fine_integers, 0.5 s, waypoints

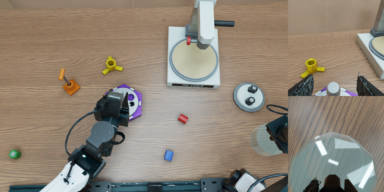R 161 -409 78, 8 -19 -98, -91 -41 0, 24. L 290 114 171, 95 -23 -21, -23 -97 1, 45. Camera 26 45 903, 33 -1 -94, -3 -100 1
16050,-40933,7833,25325,-16377,2640,2386,29030,11361,17141,23128,-2644,18712,4500

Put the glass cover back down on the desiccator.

16880,-41333,11429,25260,-16217,3427,0,34894,561,20116,19565,-10738,14690,5420
